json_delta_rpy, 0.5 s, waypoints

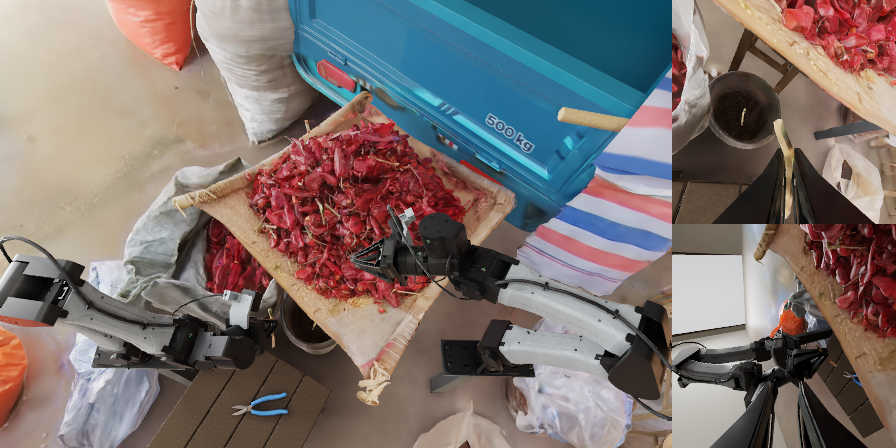R 138 -86 707, 17 89 -42, -8 -41 -91, 20. L 58 105 524, 53 -57 -63, -31 -82 49, 9. Camera -193 -25 1428, 50 -1 -87, 2 -100 3

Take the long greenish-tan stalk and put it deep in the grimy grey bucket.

{"right": {"position": {"x": -3.8, "y": -15.1, "z": -11.2}, "rotation": {"roll": -1.0, "pitch": 0.8, "yaw": 0.5}}, "left": {"position": {"x": 11.4, "y": 8.5, "z": -46.0}, "rotation": {"roll": -0.5, "pitch": -26.7, "yaw": 10.6}, "grip": 0.05}}
